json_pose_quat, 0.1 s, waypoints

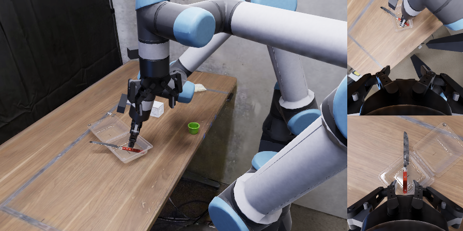R 511 106 71, 26 11 -96, 38 -93 0, 45. L 332 253 325, 1 -1 -100, -67 -74 0, 85. Camera 18 875 733, 33 -78 -53, -92 -39 0
{"right": {"position": [0.511, 0.106, 0.071], "rotation": [0.030, -0.971, -0.191, -0.142], "gripper": 0.045}, "left": {"position": [0.332, 0.253, 0.325], "rotation": [0.002, 0.933, -0.359, 0.005], "gripper": 0.085}}

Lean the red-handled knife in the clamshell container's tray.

{"right": {"position": [0.511, 0.106, 0.095], "rotation": [0.029, -0.971, -0.190, -0.146]}}
